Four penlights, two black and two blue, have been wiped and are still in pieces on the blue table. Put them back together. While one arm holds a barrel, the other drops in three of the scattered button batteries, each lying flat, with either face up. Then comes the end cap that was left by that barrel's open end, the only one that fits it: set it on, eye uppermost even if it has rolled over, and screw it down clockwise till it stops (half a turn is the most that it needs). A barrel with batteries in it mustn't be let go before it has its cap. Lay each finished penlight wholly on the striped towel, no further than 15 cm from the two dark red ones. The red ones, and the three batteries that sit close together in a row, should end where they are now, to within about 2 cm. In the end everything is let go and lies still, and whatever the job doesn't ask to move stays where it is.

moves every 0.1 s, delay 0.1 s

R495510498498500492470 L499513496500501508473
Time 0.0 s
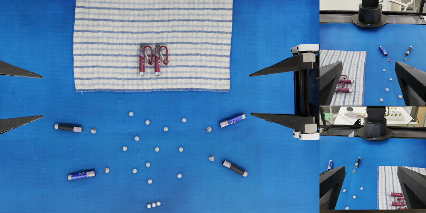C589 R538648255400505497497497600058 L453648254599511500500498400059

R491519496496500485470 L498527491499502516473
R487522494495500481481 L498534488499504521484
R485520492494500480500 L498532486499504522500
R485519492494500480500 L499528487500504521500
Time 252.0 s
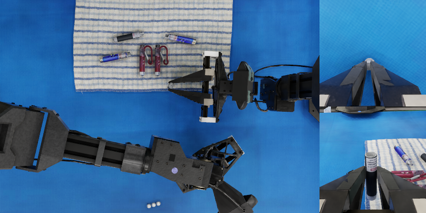C589 R506697261400501505505500600011 L530711219521598495421514441003

L488469512497479497498
L486474512498479498498
L485476514498478498498
L484476514497479498498
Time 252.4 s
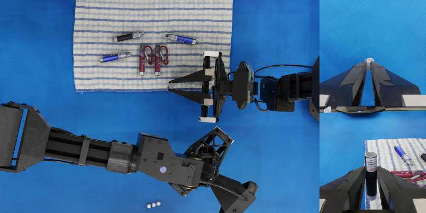C589 R506697261400501505505500600011 L525704222522598498438512422003

L485477514497479498498
L485477516498478498498
L485477515498478498498
L486478516498479497498
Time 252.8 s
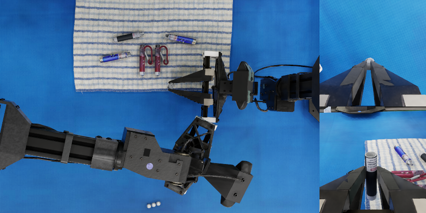C589 R506697261400501505505500600011 L520700227522598501462509408003

L487478517498479498498
L488479518498479498498
L490478519498478498498
L490479519498478498498
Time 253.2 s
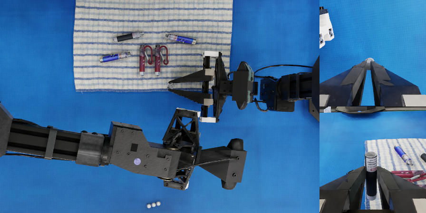C589 R506697261400501505505500600011 L515696232522597504488507401003

L490480520498478499498
L491480521498479499498
L492480522498479499498
L494480522498479499498
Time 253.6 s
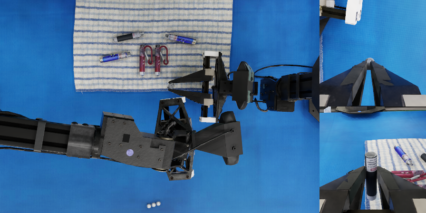C589 R506697261400501505505500600011 L512691238521598507515504401003

L495481523498478499498
L495481522498478499498
L497479523498478498498
L498479523498479498498
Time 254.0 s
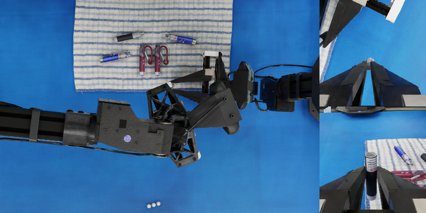C589 R506697261400501505505500600011 L510688245517598509541501409003

L499483525499482498498
L498487525500485498498
L499488519500490497498
L499491516500495497498
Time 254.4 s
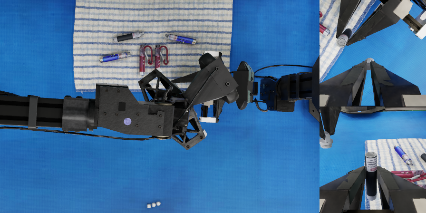C589 R506697261400501505505500600011 L509686252515598511559500419003

L498496514
L497499512
L498497511
L498497510
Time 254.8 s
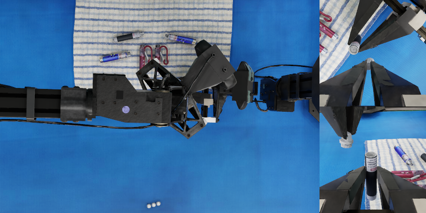C589 R506697261400501505505500600011 L509687257516598511562499421003

L498497508
L497497510
L497499511
L497499509
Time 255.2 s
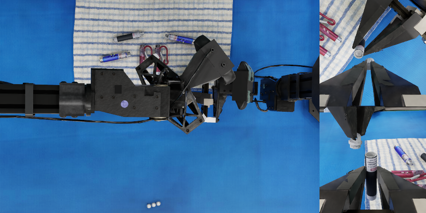C589 R506697261400502505505500600011 L509687259517598511561498421003

L497499505
L497497501
L497497500
L498497499
L498498500
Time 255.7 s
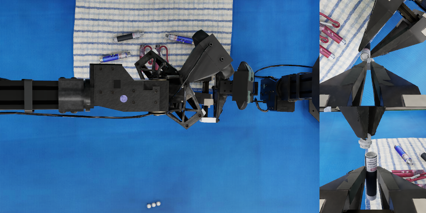C589 R506697261400502505505500600011 L508687261517598511562498421003

L499497500
L499498500
L500497500
L500497500
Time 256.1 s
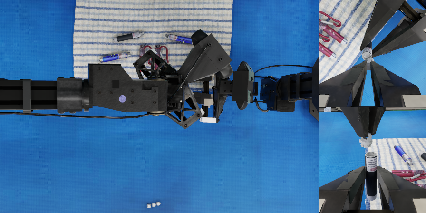C589 R506697261400502505505500600011 L508687261516598511562499421003

hold
hold
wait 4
L501499501505499503499
L501499502509498507499
